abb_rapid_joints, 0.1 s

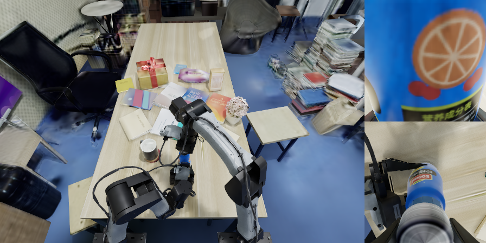R joints 35 113 121 -91 -6 -39, 307 -16 223, 4 15 -99, 96 -27 0, 41. L joints -59 111 28 62 -47 -16, 301 -12 66, 95 -16 -25, -17 -99 -1, 62. Camera -83 -16 877, 63 1 -78, 0 -100 -2
T_ROB_R: MoveAbsJ [35.0,112.9,120.6,-91.0,-5.6,-39.2], vmax, fine, tool0;
T_ROB_R: g_MoveTo 41.3;
T_ROB_L: MoveAbsJ [-59.0,111.3,28.2,61.5,-47.5,-15.9], vmax, fine, tool0;
T_ROB_L: g_MoveTo 61.5;

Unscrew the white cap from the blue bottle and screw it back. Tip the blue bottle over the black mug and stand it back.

T_ROB_R: MoveAbsJ [35.1,112.0,119.6,-90.1,-5.4,-39.0], vmax, fine, tool0;
T_ROB_R: g_MoveTo 0.0;
T_ROB_L: g_MoveTo 21.7;
